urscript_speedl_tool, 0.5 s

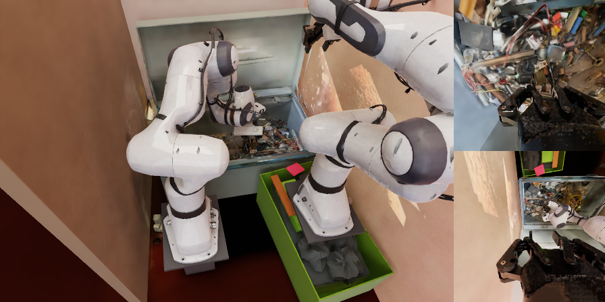R 286 477 844, -6 94 33, -98 1 -19, 56. L 132 1074 987, 20 98 0, -97 20 15, 35. Camera 1138, 0 76 65, 100 1 0

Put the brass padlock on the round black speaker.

speedl(in_tool([0.000, 0.000, 0.000, 0.00, 0.00, 0.00]), a=5) # right
rq_move(92) # right
speedl(in_tool([-0.002, 0.005, 0.023, -0.09, -0.06, -0.34]), a=5) # left
rq_move(153) # left
